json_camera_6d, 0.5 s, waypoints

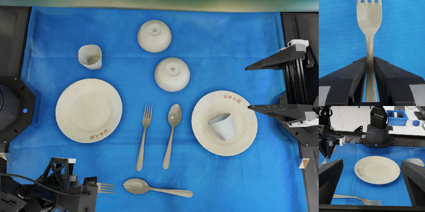R 175 -35 389, -100 1 -3, -2 -98 20, 67. L -221 213 572, 15 24 96, -7 97 -23, 6. Camera 678, 2 -24 -97
{"right": {"position": [0.175, -0.035, 0.389], "rotation": [0.025, -0.201, -0.979, -0.019, -0.980, 0.200], "gripper": 0.067}, "left": {"position": [-0.221, 0.213, 0.572], "rotation": [0.986, 0.034, -0.161, -0.071, 0.971, -0.230], "gripper": 0.006}}

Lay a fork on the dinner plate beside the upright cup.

{"right": {"position": [0.163, -0.027, 0.407], "rotation": [-0.089, -0.122, -0.989, -0.039, -0.991, 0.126], "gripper": 0.059}, "left": {"position": [-0.224, 0.176, 0.580], "rotation": [0.987, 0.028, -0.157, -0.065, 0.970, -0.236], "gripper": 0.000}}
